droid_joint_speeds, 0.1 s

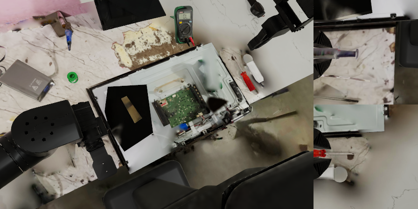R joints -111 -70 110 -74 -118 88 -20, 396 -498 129, 0 0 -100, 2 -100 0, 16. L joints -83 56 -104 -123 -27 -16 -73, 314 155 21, 4 0 -100, -4 100 0, 19. Camera 206 134 713, 18 -30 -94, -40 -89 21

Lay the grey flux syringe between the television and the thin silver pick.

[0.00, 0.00, 0.00, 0.00, 0.00, 0.00, 0.00, 0.82, 0.00, 0.00, 0.00, 0.00, 0.00, 0.00, 0.00, 1.00]
